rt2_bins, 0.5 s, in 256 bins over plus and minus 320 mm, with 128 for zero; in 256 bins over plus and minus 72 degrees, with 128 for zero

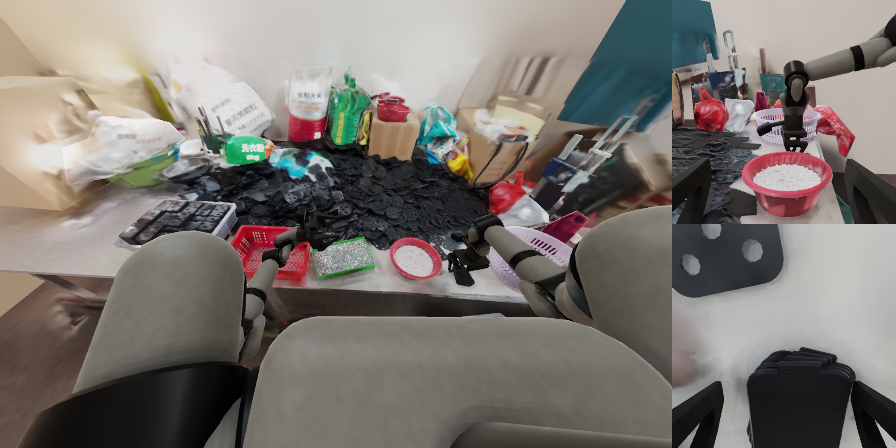R 453 -427 22, 0 1 -100, 7 -100 -1, 73. L 490 58 219, -1 -96 28, -100 1 -1, 78. Base. Camera 64 58 677, 70 0 -72, 0 -100 0

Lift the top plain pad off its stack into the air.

0 127 128 128 128 128 128 50 128 128 128 128 128 128 36 128 128 128
